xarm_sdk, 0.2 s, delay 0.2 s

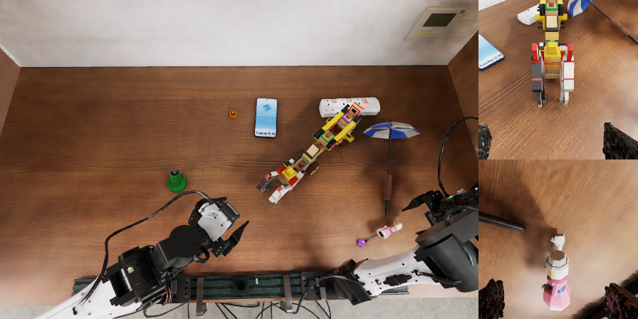R 156 -461 85, -4 30 -95, -93 -37 -7, 62. L 161 30 203, 60 -69 -41, -76 -65 -1, 74. Camera 14 29 860, 39 -2 -92, -2 -100 1
right.set_servo_cartesian([156.4, -460.9, 85.1, -175.6, 16.9, -66.8])
right.set_gripper_position(561)
left.set_servo_cartesian([160.9, 30.3, 203.4, -178.2, -65.6, -50.9])
left.set_gripper_position(671)

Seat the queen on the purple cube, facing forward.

right.set_servo_cartesian([152.2, -453.0, 76.6, -175.3, 16.3, -67.4])
right.set_gripper_position(565)
left.set_servo_cartesian([160.8, 30.3, 203.5, -178.2, -65.6, -50.9])
left.set_gripper_position(669)
